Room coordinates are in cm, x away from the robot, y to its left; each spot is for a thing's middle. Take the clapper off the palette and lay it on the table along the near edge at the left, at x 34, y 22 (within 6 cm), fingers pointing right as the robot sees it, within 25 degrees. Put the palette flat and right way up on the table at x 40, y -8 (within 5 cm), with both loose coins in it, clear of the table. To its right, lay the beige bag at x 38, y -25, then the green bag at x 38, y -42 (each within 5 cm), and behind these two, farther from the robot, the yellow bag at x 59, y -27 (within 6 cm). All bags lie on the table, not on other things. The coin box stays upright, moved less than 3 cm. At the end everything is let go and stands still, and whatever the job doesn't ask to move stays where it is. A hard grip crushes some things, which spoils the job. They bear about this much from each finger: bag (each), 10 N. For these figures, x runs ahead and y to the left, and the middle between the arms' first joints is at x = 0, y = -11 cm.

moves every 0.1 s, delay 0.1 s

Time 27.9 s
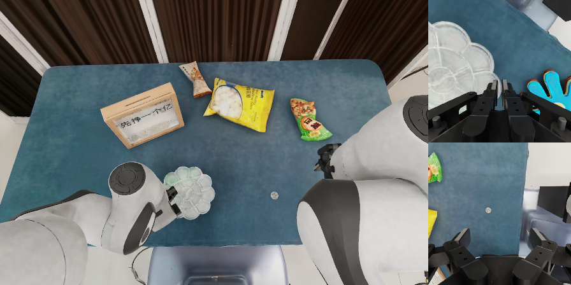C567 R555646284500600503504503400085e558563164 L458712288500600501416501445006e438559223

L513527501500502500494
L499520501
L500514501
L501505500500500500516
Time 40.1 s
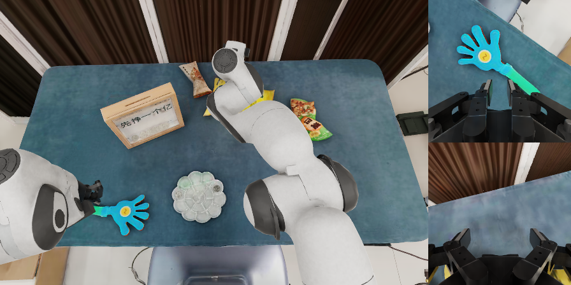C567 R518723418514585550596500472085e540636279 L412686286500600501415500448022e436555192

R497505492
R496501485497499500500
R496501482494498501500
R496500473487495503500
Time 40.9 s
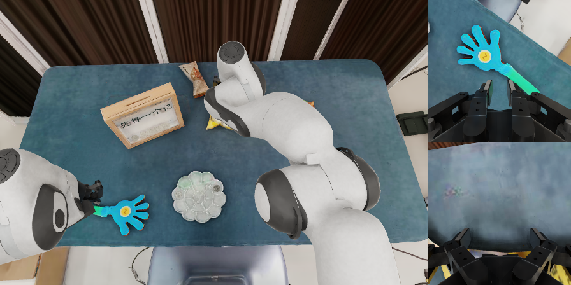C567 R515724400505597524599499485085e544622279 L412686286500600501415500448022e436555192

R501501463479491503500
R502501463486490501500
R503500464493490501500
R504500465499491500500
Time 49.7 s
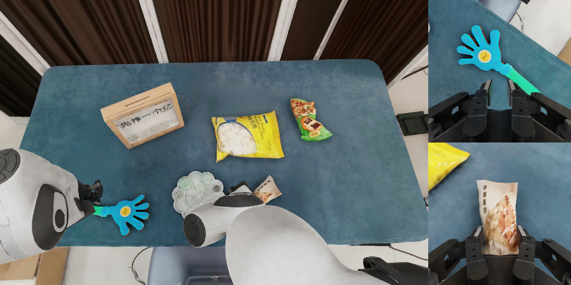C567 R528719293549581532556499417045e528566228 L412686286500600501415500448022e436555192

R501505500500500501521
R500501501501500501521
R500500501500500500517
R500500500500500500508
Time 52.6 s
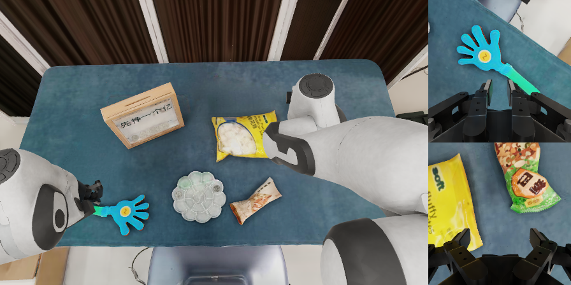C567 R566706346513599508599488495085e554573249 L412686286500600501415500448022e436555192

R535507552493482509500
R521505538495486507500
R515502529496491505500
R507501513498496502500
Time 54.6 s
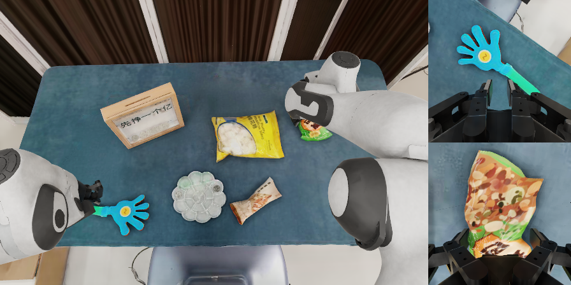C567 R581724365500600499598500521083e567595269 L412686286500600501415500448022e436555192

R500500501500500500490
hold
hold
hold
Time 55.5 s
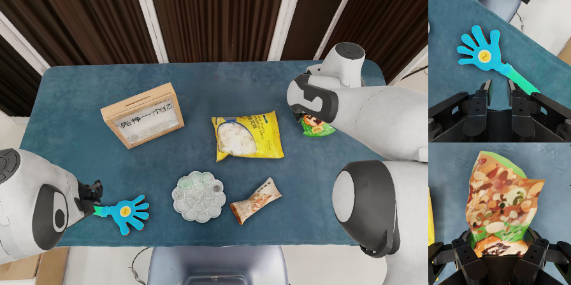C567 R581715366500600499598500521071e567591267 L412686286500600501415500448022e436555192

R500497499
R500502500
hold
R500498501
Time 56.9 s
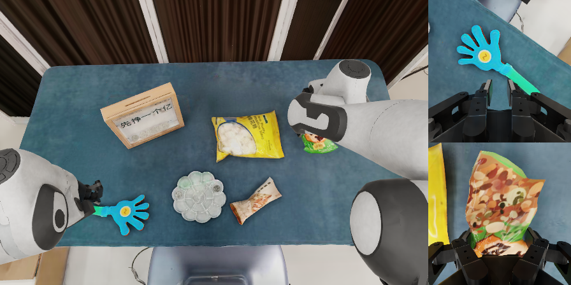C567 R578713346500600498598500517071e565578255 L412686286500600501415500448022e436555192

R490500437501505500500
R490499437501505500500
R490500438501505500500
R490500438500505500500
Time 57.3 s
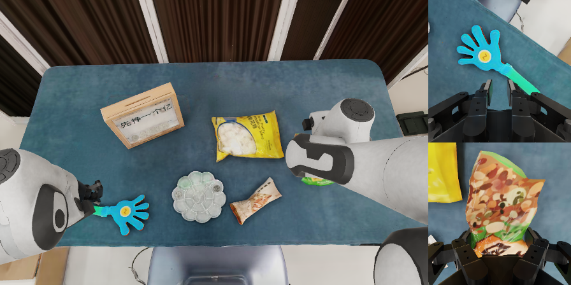C567 R574713320500600499599500510071e563567242 L412686286500600501415500448022e436555192

R490506441500504500500
R491511445501503500500
R495520465
R498524482501502500500
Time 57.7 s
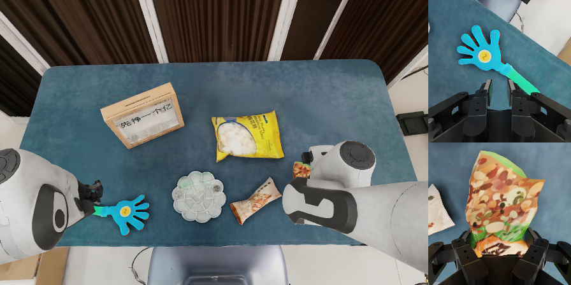C567 R570716296500600499600500505071e562562232 L412686286500600501415500448022e436555192

R500520500
R500515502
R500505503500500500515
R500501502500500500515
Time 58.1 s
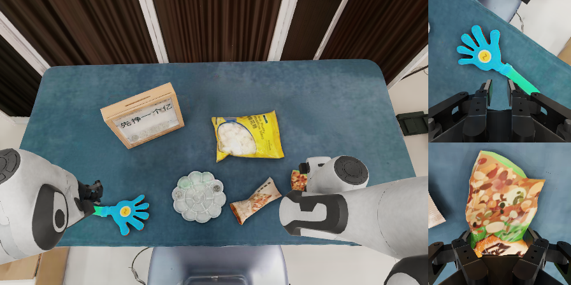C567 R569723293500600499600500504072e562565238 L412686286500600501415500448022e436555192

R500500502500500500511
hold
hold
hold
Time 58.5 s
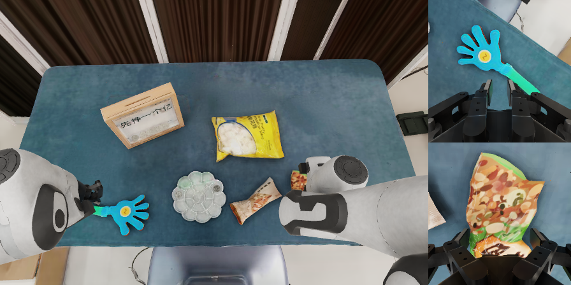C567 R569723293500600499600500504085e562564237 L412686286500600501415500448022e436555192

R500490501
R500480500
R500461500
R500451498
R500448498
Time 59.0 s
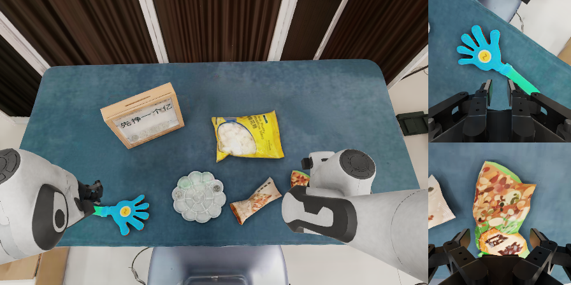C567 R569713294500600499600500504085e561560227 L412686286500600501415500448022e436555192

R501450498
R501463498
R501472499
R500488499
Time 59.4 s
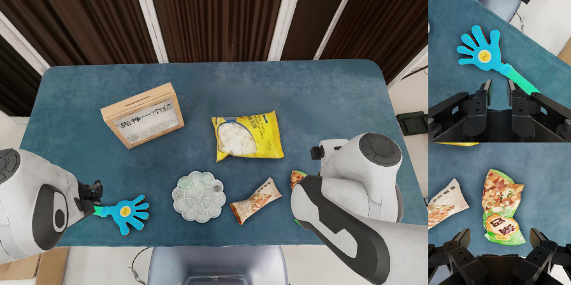C567 R569694294500600499600500504085e559555207 L412686286500600501415500448022e436555192

R500497500
hold
hold
hold
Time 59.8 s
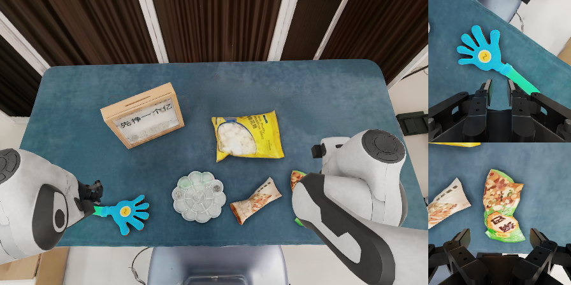C567 R569692294500600499600500504085e558555204 L412686286500600501415500448022e436555192

hold
hold
hold
hold
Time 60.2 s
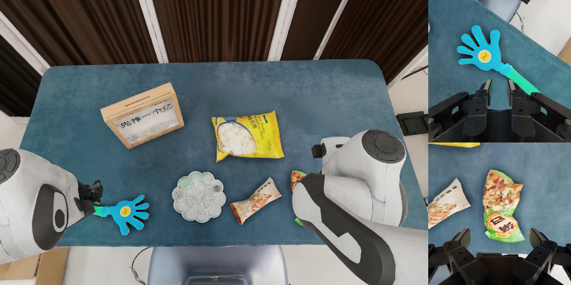C567 R569692294500600499600500504085e558555204 L412686286500600501415500448022e436555192

hold
hold
hold
hold
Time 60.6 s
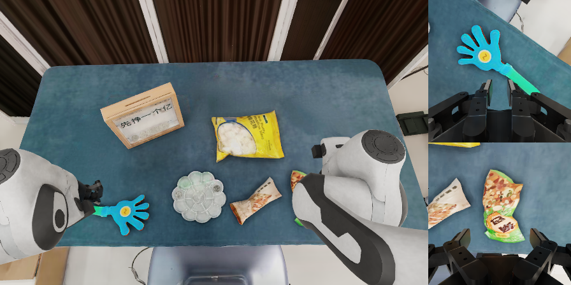C567 R569692294500600499600500504085e559555204 L412686286500600501415500448022e436555192

hold
hold
hold
hold
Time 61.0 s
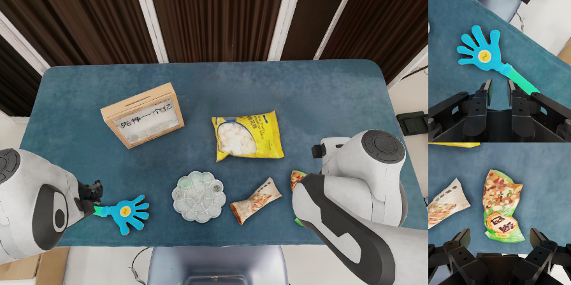C567 R569692294500600499600500504085e559555204 L412686286500600501415500448022e436555192

done
